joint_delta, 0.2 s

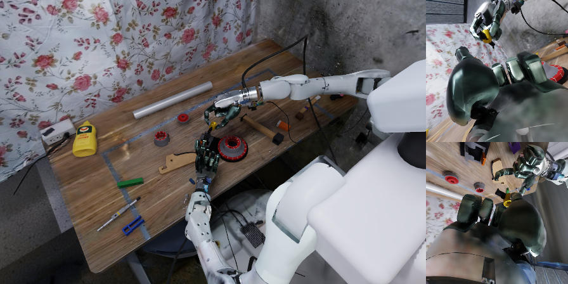R joints -19 -53 -60 -120 -4 -9 13, 465 98 220, -21 76 -61, -87 -44 -24, 22, tips 43 -140 242, 43 -173 242, 37 -138 147, 59 -137 142, 72 -143 123. L joints 75 37 12 -93 -98 25 -27, 464 145 163, 44 -47 76, 39 -67 -64, 87, tips -44 125 233, -43 227 229, -9 153 138, 12 156 132, 27 165 118. Camera -57 482 1002, 47 -35 -81, -59 -80 0

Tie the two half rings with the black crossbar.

R500467502472495491523478t500500500 L447552513495558525512503t500500500i500500500r500500500
